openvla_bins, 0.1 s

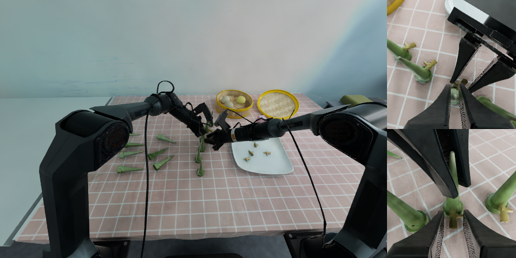R 70 46 625, -71 15 68, 46 -63 62, 23. L 45 7 602, 59 46 66, 21 70 -68, 9. Camera 515, 0 -69 -72

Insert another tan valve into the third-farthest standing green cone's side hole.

129 128 126 128 128 128 60 128 130 128 127 128 128 77
